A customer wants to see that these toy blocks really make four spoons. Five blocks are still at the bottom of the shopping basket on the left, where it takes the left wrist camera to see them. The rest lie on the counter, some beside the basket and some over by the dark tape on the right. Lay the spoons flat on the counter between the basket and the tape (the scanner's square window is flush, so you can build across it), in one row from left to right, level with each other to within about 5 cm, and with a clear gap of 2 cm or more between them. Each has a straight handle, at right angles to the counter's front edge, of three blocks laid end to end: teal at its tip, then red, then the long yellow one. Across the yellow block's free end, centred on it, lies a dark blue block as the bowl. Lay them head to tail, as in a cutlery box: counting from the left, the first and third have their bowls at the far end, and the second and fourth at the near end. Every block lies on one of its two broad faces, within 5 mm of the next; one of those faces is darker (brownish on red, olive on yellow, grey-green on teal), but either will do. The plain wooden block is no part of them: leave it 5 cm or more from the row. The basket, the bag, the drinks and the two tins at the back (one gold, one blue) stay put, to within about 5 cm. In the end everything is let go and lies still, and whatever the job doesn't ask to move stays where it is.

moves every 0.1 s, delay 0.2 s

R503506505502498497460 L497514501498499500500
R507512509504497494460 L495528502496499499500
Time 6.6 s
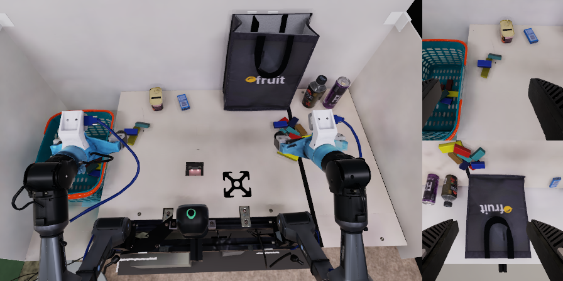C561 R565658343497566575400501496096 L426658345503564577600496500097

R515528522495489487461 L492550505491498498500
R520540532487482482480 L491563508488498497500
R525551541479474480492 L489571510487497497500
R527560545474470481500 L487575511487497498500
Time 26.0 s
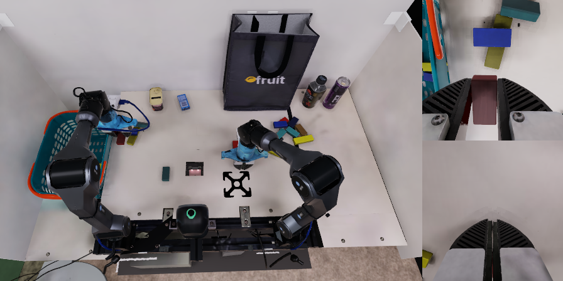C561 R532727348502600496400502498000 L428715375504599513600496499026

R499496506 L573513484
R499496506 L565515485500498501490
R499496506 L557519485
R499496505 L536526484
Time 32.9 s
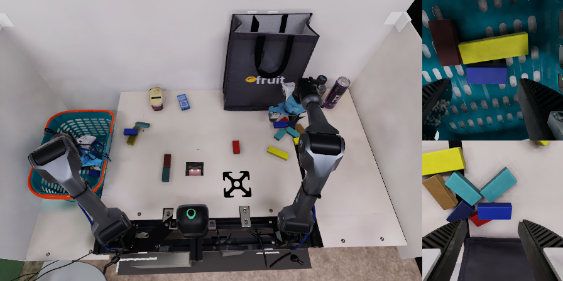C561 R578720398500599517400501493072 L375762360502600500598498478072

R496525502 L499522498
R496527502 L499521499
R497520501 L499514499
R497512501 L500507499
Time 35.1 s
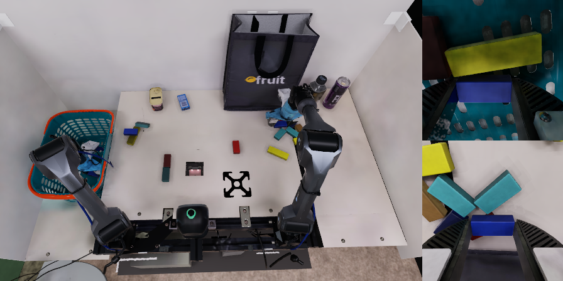C561 R577729399500598518400501492055 L375768359503600500597498477056

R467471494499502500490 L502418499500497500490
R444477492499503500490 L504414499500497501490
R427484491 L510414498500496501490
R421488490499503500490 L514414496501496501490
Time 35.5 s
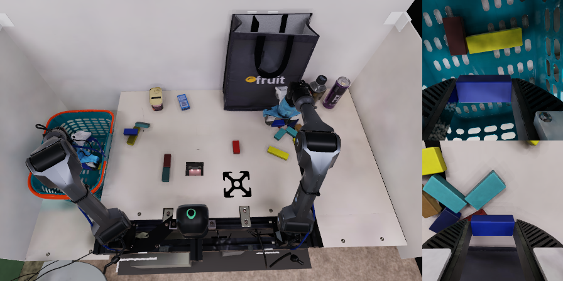C561 R567724397500599514400501493055 L375744359503600501598497480055

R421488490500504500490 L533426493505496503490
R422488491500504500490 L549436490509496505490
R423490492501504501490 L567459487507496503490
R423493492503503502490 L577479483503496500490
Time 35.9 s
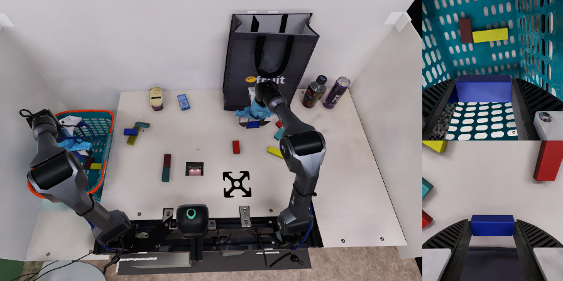C561 R535721393500599513400500494055 L385716359499600509599502486055

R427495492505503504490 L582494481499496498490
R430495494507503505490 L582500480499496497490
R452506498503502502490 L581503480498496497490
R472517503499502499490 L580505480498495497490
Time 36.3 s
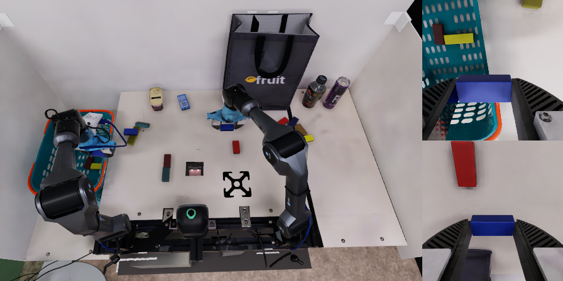C561 R513721388497599514400498496055 L410713355501599510599500489055

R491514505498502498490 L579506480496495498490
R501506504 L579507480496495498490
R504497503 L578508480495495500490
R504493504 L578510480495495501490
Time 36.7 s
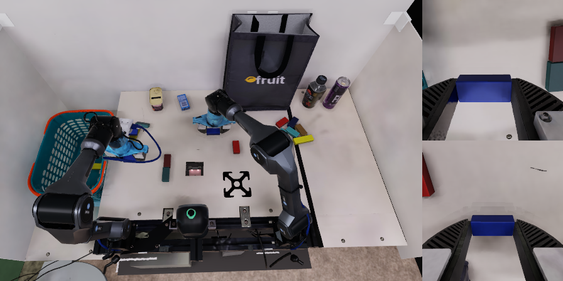C561 R505728388498599513400498497055 L438715350505600507600495492055

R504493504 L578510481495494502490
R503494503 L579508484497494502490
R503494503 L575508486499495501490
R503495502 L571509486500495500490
